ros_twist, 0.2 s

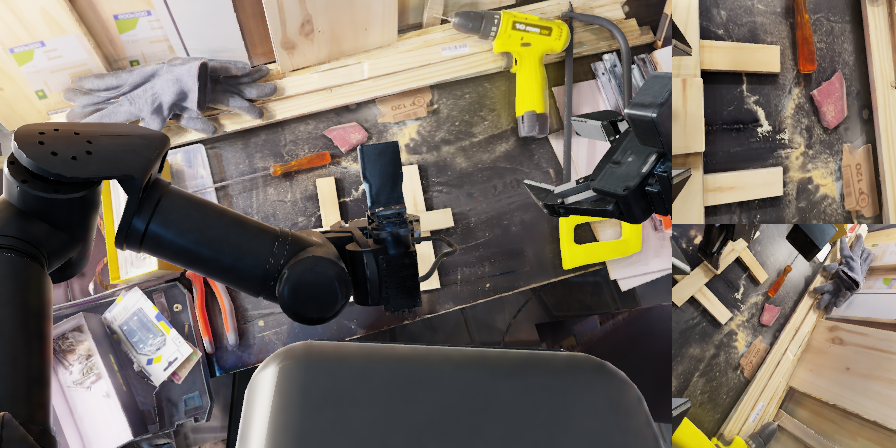R 361 -198 235, 41 57 -71, 82 -58 0, 87. L 305 -9 55, 37 8 -93, 18 -98 -2, 80. Camera 151 36 836, 19 1 -98, 5 -100 0

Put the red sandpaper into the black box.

right_twist: {linear: {x: 0.000, y: 0.000, z: 0.000}, angular: {x: 0.00, y: 0.00, z: 0.00}}
right_gripper: {position: 0.087}
left_twist: {linear: {x: 0.221, y: 0.072, z: 0.056}, angular: {x: -0.08, y: 0.48, z: -0.31}}
left_gripper: {position: 0.081}
